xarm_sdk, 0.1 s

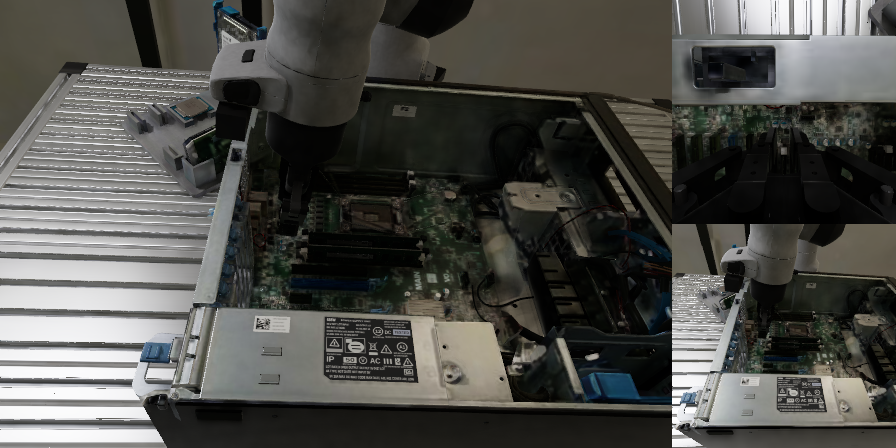R 401 62 79, 5 -9 -99, -89 -46 0, 14. Camera 722 256 465, -64 -27 -72, -46 88 8
arm.set_servo_cartesian([400.7, 62.2, 78.6, -179.7, -6.3, -62.4])
arm.set_gripper_position(142)

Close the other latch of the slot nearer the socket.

arm.set_servo_cartesian([410.1, 66.0, 62.9, -179.7, -6.9, -62.1])
arm.set_gripper_position(145)
